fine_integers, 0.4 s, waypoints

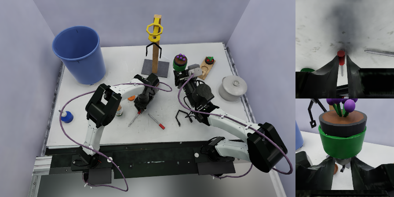R 351 -136 266, 95 29 13, 29 -96 0, 31. L 268 55 13, 3 -3 -100, -62 -78 1, 13. Camera -158 35 957, 47 -2 -88, -5 -100 0
35099,-13628,26556,-19174,-2861,-21899,3084,26800,5528,1312,29517,-10243,517,1315

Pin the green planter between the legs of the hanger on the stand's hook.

35100,-13627,26564,-19172,-2860,-21901,0,27539,5080,4698,29398,-10189,1236,0
